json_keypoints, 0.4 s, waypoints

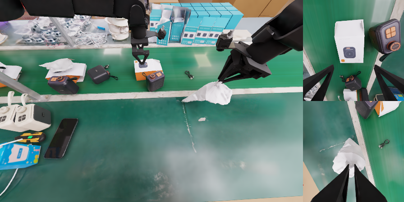R 441 -213 187, 5 26 -97, 97 -25 -2, 12. L 641 69 137, 6 -1 -100, -99 -9 -6, 99. Base. Camera 220 25 425, 50 -1 -87, -1 -100 0
{"right": {"points": [435.5, -243.7, 302.8, 426.0, -209.0, 187.2, 456.9, -216.9, 186.7]}, "left": {"points": [633.6, 70.0, 256.6, 581.6, 63.6, 133.3, 700.0, 74.5, 140.4]}, "base": [0.0, 0.0, 0.000]}

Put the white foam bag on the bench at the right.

{"right": {"points": [401.4, -263.3, 293.5, 403.4, -229.8, 177.8, 422.6, -235.4, 178.3]}, "left": {"points": [639.2, 48.8, 233.1, 590.0, 43.1, 108.7, 707.8, 57.1, 118.4]}, "base": [0.0, 0.0, 0.001]}
